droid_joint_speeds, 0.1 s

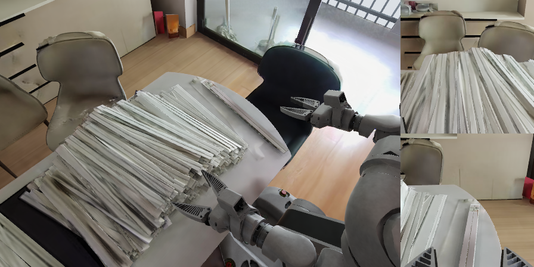R joints -133 4 1 -157 0 -8 0, 305 -251 236, 91 -5 -41, -6 -100 0, 59. L joints 128 -4 -9 -164 -6 16 -5, 338 272 287, 93 3 -36, 3 -100 0, 119. Camera 114 473 1005, 38 -42 -82, -74 -67 0

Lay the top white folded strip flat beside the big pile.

[-0.08, 0.01, -0.13, 0.20, -0.10, 0.09, -0.09, 0.51, 0.00, 0.00, 0.00, 0.00, 0.00, 0.00, 0.00, 0.01]
